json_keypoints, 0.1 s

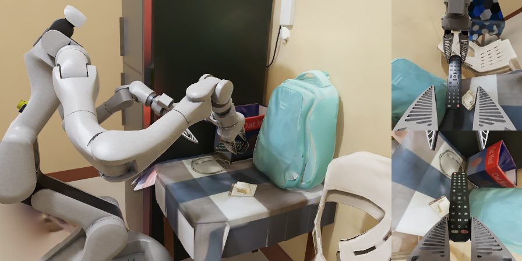R 529 -222 244, 51 42 -75, 71 28 64, 50. L 450 -74 261, 61 -70 -38, -72 -29 -63, 94. Camera 1 -1122 678, 35 87 -34, 93 -37 0
{"right": {"points": [467.9, -272.2, 334.8, 504.0, -232.2, 222.1, 553.8, -212.3, 266.6]}, "left": {"points": [377.1, 9.5, 306.4, 408.9, -90.6, 225.1, 491.2, -57.6, 296.2]}}

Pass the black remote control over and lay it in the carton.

{"right": {"points": [467.8, -272.1, 334.9, 518.9, -226.2, 235.6, 538.6, -218.4, 253.1]}, "left": {"points": [422.4, -30.7, 282.9, 455.4, -130.7, 201.8, 537.6, -96.4, 273.8]}}
